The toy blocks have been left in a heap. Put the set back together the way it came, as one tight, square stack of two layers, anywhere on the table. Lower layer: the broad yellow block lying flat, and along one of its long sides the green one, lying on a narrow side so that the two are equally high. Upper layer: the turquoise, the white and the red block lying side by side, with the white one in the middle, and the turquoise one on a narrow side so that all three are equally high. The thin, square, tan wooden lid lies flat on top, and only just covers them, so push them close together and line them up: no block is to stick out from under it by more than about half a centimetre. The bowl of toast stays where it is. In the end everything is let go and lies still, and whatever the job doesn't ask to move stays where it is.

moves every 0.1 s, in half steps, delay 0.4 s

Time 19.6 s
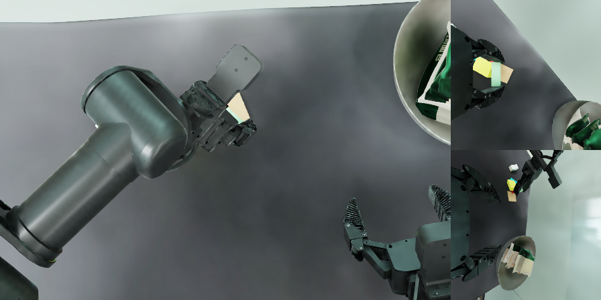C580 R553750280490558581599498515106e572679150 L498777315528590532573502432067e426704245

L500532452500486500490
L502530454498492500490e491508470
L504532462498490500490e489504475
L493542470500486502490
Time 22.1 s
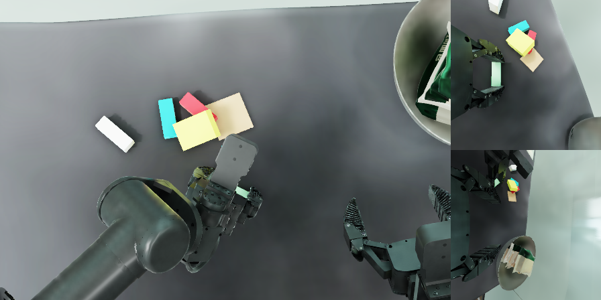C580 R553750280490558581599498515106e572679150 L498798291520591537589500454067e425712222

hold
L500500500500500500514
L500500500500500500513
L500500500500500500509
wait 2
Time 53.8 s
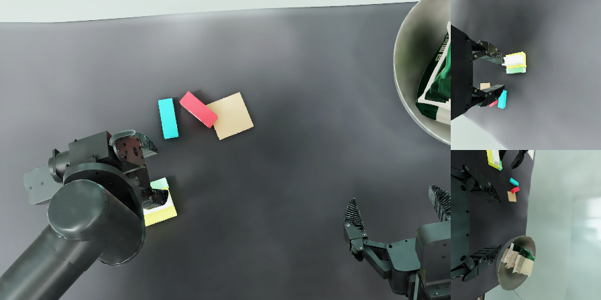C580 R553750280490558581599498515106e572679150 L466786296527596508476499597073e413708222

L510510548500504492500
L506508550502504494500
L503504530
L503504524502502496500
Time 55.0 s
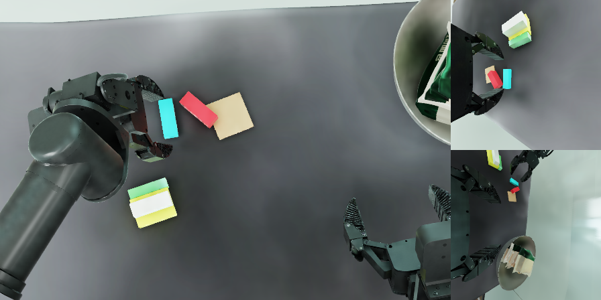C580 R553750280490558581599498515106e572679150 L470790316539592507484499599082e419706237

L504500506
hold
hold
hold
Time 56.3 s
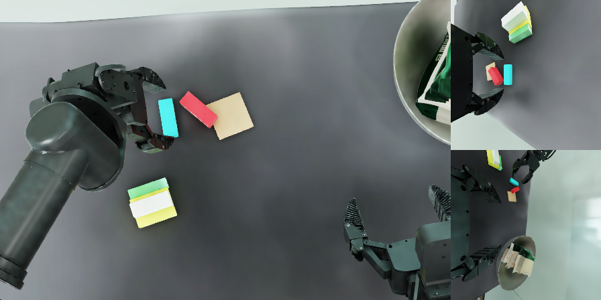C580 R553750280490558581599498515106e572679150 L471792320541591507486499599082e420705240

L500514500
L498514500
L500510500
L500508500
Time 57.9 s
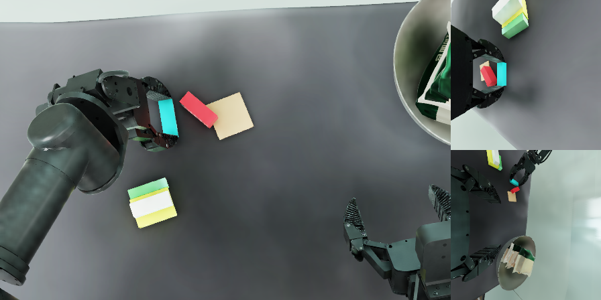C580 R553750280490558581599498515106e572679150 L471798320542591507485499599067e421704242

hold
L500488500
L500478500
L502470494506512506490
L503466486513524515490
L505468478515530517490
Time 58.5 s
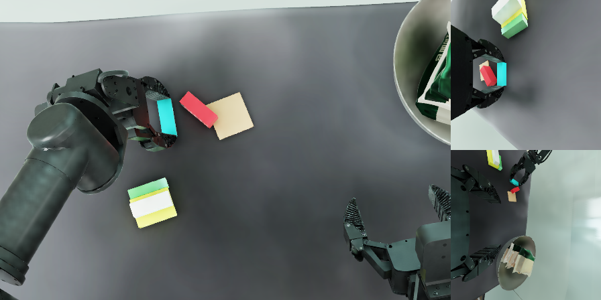C580 R553750280490558581599498515106e572679150 L470798320541591507485500599067e420704241

L507472470515530515490
L503476468515528517490
L504478466515528517490
L508480464515528517490
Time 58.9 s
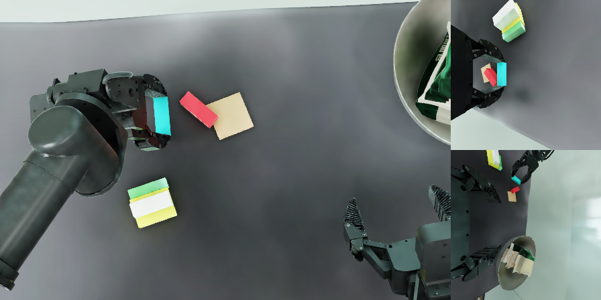C580 R553750280490558581599498515106e572679150 L470791318533594509499491600067e416704239

L504482462515528519490
L506484460515528521490
L506486460515526521490
L508488458513524521490
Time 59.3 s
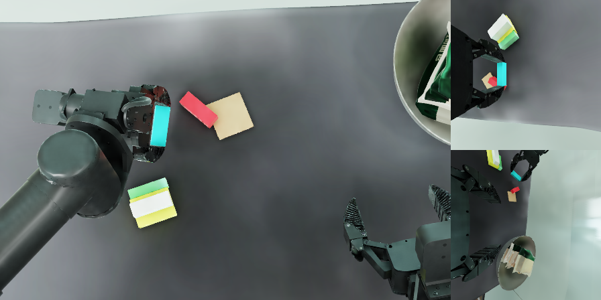C580 R553750280490558581599498515106e572679150 L469786313522596515521480596067e409703235

L504490458513524523490
L504492458515522523490
L504494456515522525490e501506480
L506496454513520527490
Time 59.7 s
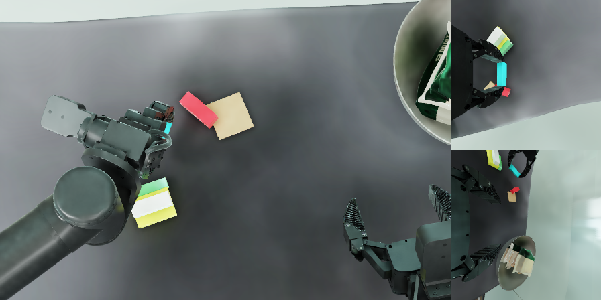C580 R553750280490558581599498515106e572679150 L468783306509597523542475587066e405702232

L506496456513518525490
L510496456515520525490
L506500454515518525490
L508504454515518525490
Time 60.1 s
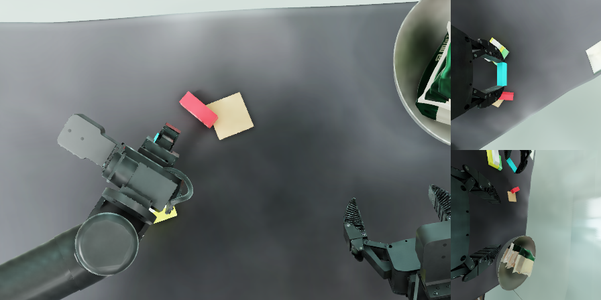C580 R553750280490558581599498515106e572679150 L466781299494594535559475577066e404702229

L506504456517518525490
L504506456517516525490
L504508454517516525490e522520457
L504510460519516525490e522520449
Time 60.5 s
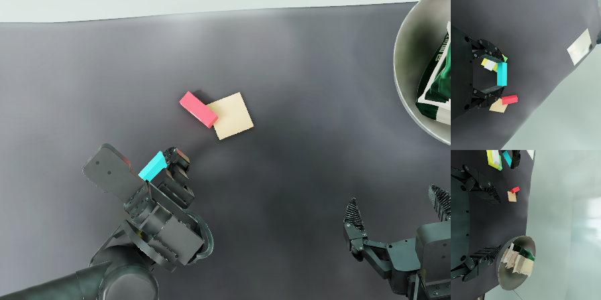C580 R553750280490558581599498515106e572679150 L466780291482586548573479565066e406704226

L500514460517514525490
L499512468519514525490
L503512470519516523490e524514449
L503510480509510512490e516510449
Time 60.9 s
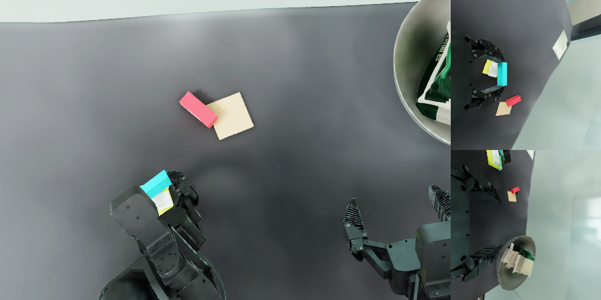C580 R553750280490558581599498515106e572679150 L466779284473572564584485552066e409707220

L499514478508506510490
L500506490515508513490
L503512482513510515490
L503510484513510513490e522506453
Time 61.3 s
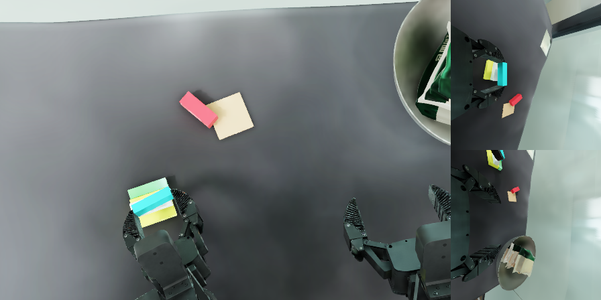C580 R553750280490558581599498515106e572679150 L466781279470559575590492542066e413709212

L503510484513512513490e526504445
L495518478511508513490
L497512488508504508490
L502506496
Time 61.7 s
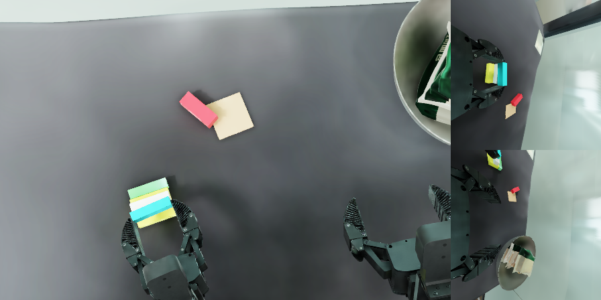C580 R553750280490558581599498515106e572679150 L466781278472546584594496534066e417710207

Le507500486
Le505500486
hold
hold
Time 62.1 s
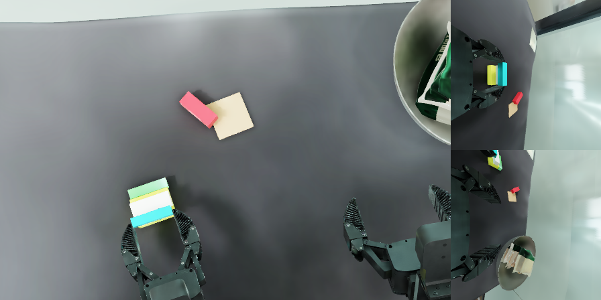C580 R553750280490558581599498515106e572679150 L465783276473539588595500530066e420711201

hold
hold
hold
hold
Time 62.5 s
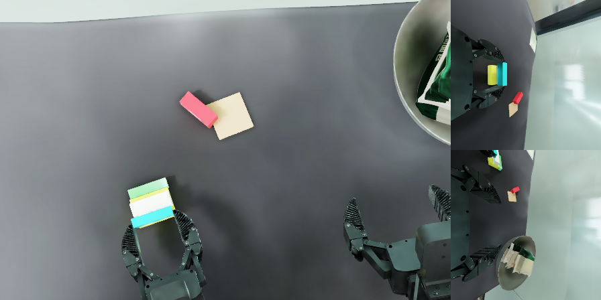C580 R553750280490558581599498515106e572679150 L466783275473539588595500530066e420711200

hold
hold
hold
hold
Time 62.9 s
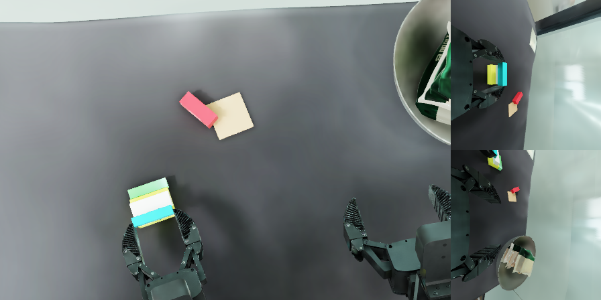C580 R553750280490558581599498515106e572679150 L466783275472539588595500530067e421711200

L502506496498500498490
L506514494494500496490
L502522496
L498522498e523502481
L496516500e519502479
L492516496
L496516500
L496516500
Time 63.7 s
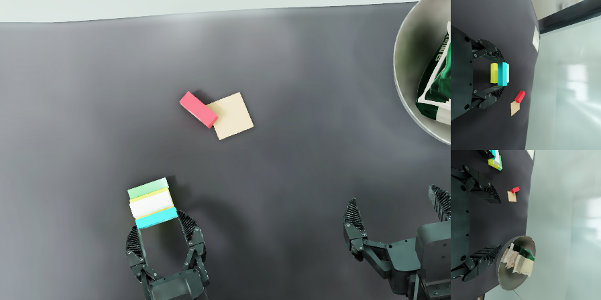C580 R553750280490558581599498515106e572679150 L467786275474541587596498529067e422711199

L496512502
L494508506
L495506512
L495504512
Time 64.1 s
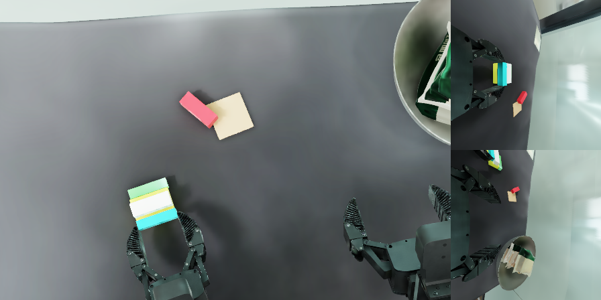C580 R553750280490558581599498515106e572679150 L467789275474542587595499530067e425712197

L496502510
L496502506
L496502504
L498500504
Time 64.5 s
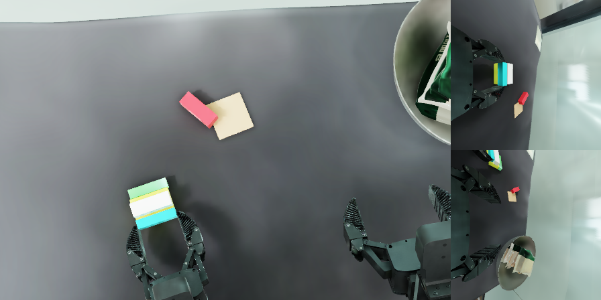C580 R553750280490558581599498515106e572679150 L466791276473542587595499530067e426712197

L498500504
L498500504
L498500504
hold
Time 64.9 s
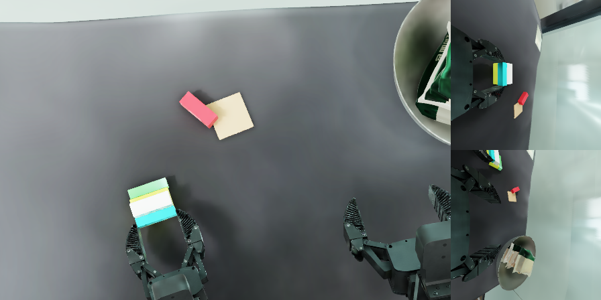C580 R553750280490558581599498515106e572679150 L466791276473542587595499530067e427712197

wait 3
L500500500500500500514
L500500500500500500512
L500500500500500500509
hold
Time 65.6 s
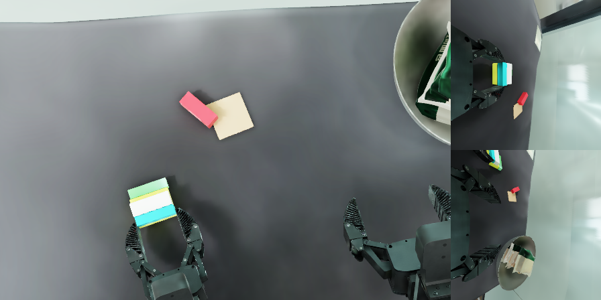C580 R553750280490558581599498515106e572679150 L466791277473542587595499530067e427712198

hold
hold
hold
hold
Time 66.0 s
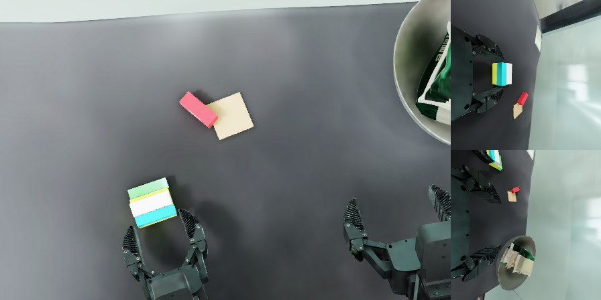C580 R553750280490558581599498515106e572679150 L466791277473542587595499530077e426712198

L500498500
L500488500
L498478500
L498466498
L500460496
L513472523494512498500
L524488551488524495500e456488510
L518488553492520498500e467492511
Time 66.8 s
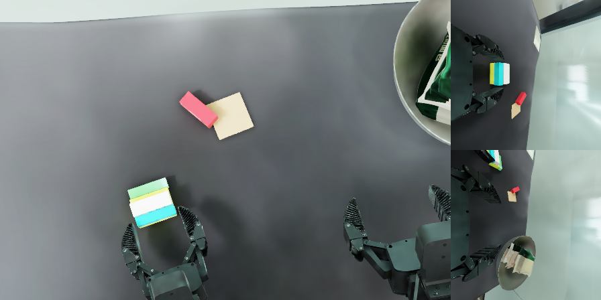C580 R553750280490558581599498515106e572679150 L466787277473542587595499531077e423711198

L514494551492514498500
L523504557490520498500
L521498569492520498500
L521500569488524499500
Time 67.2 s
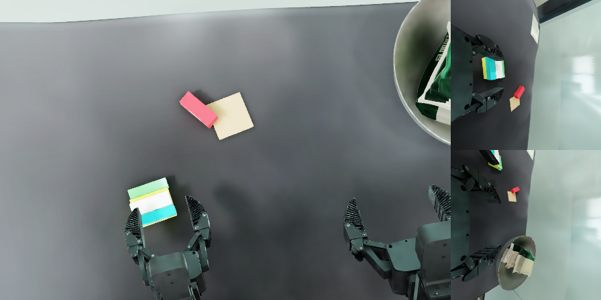C580 R553750280490558581599498515106e572679150 L469783284484548586598499519077e416710200

L523502569486528499500
L512496553494518500500
L512496547492518502500
L520508545484528501500
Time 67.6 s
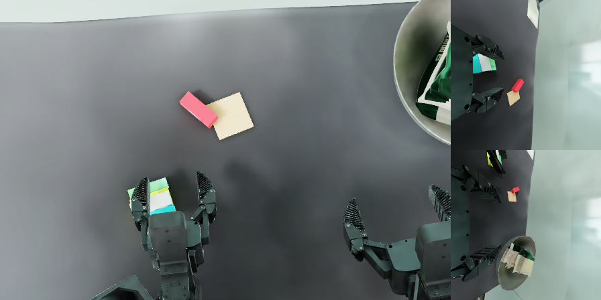C580 R553750280490558581599498515106e572679150 L475786295498557582600498503077e411708207

L515498561486532501500
L512500555486530503500e486484553
L512500549486530505500e494484552
L510500544486530505500
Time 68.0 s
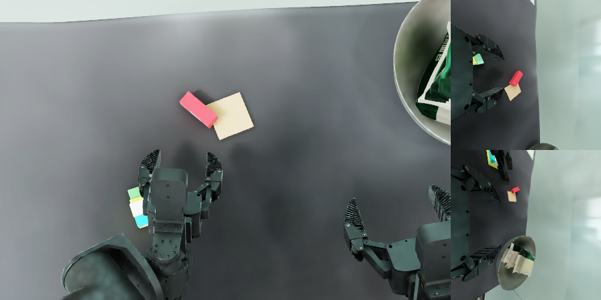C580 R553750280490558581599498515106e572679150 L480787305513564575599497486077e407706217

L506498544486530505500
L504502540486530507500
L499500526494518506500
L505500522496516506500
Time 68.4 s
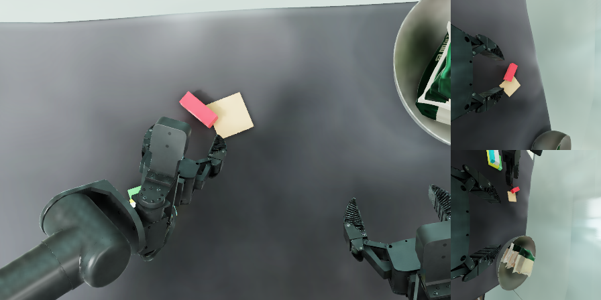C580 R553750280490558581599498515106e572679150 L484788314528573562593496463077e405703229

L509508512490520508500
L505500524492518506500
L501498518496510504500
L499502512498508506500
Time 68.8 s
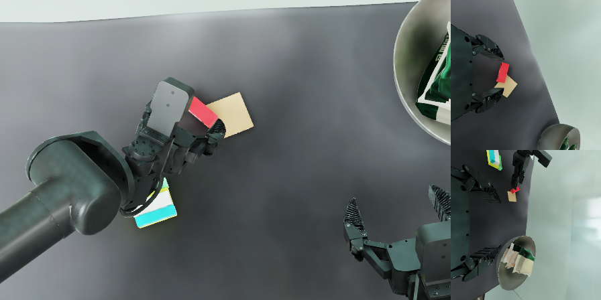C580 R553750280490558581599498515106e572679150 L485790319535579550586495448077e406699240

L506504508496512504500
L505502514494514504500
L501502516494514506500
L501500514496512506500
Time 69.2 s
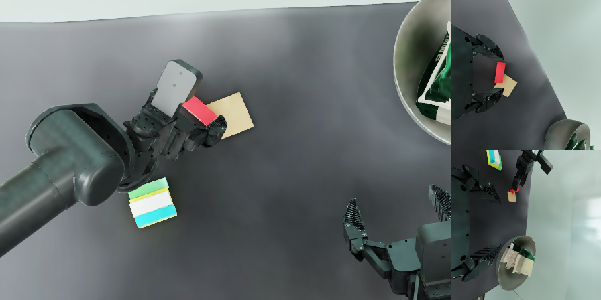C580 R553750280490558581599498515106e572679150 L486790322536582543580496441077e409696247

L500500508500506504500
hold
L498504498
hold
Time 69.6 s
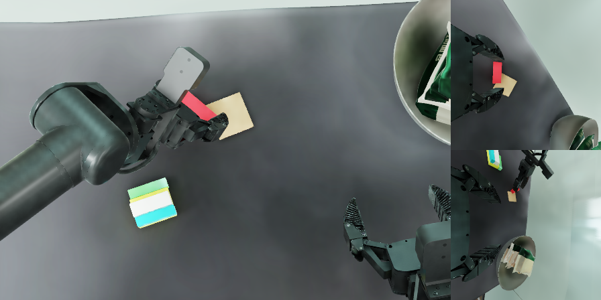C580 R553750280490558581599498515106e572679150 L487790325538585536574495433077e411694251

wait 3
L500510498
L500518500
L500520496498500502500
L498512498
L500510498
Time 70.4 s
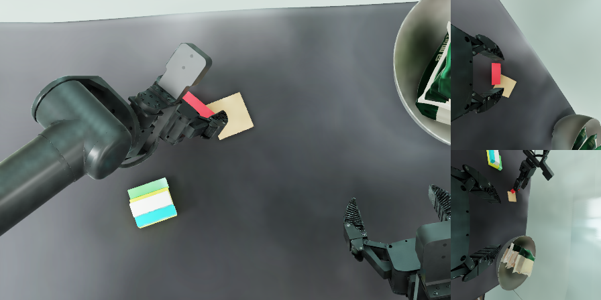C580 R553750280490558581599498515106e572679150 L487790326538585537574496433077e412694253

L500514500
L502512498
L500510496
L500510498
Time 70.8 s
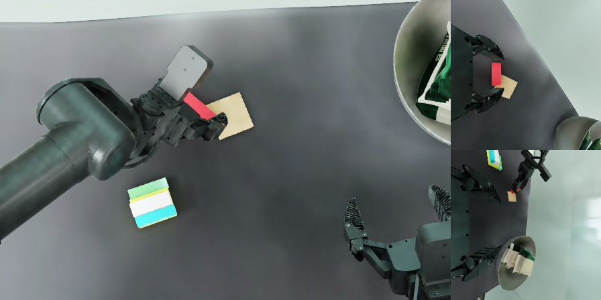C580 R553750280490558581599498515106e572679150 L486793326537586536574497433077e414695253

L502508498498500500480
L502504498498500500480
L502500498500500500485
L500498500500500500492
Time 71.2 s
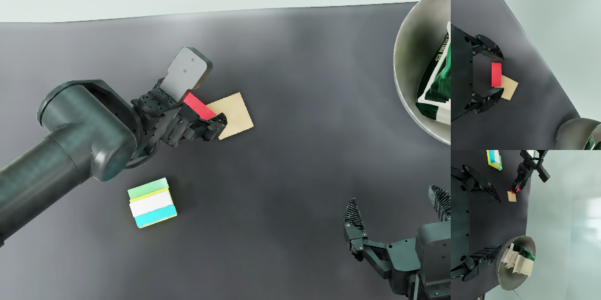C580 R553750280490558581599498515106e572679150 L486795326537586536574497433077e415695253

L500500500500500500492
L500500500500500500492
hold
hold
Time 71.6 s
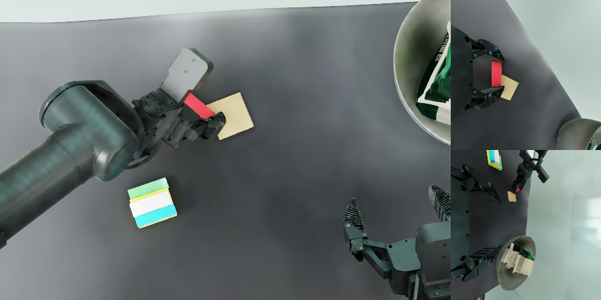C580 R553750280490558581599498515106e572679150 L487796325537586536574496433067e414695252

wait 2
L500488500
L500476500
L483468483500486500490
L466466464500474500490
L472480459498480500490
L472484455498480500490
L466478452500472500490
L472490459498480502490
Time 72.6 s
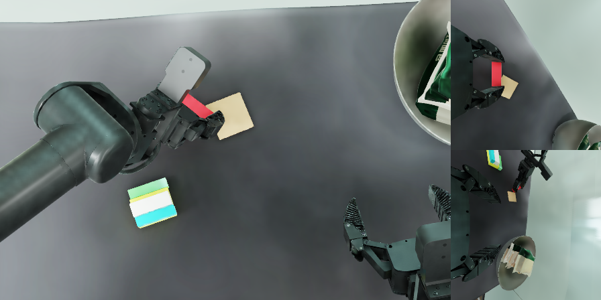C580 R553750280490558581599498515106e572679150 L483790322532586539580497441067e410695249

L478490461498478500490
L470484463500470500490
L468492453498466502490
L472492455498466502490e499522438
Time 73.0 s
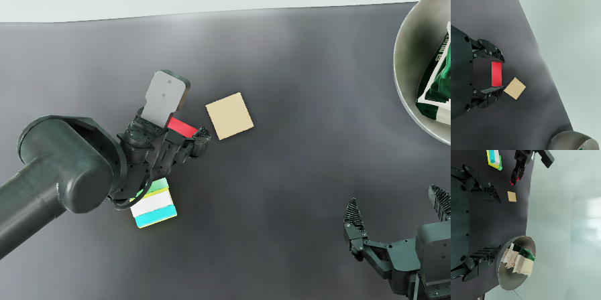C580 R553750280490558581599498515106e572679150 L477787313525587542589497454067e403697239

L476492461496466500490e505522440
L480494463496464498490
L481494467498466498490
L484496465498466500490
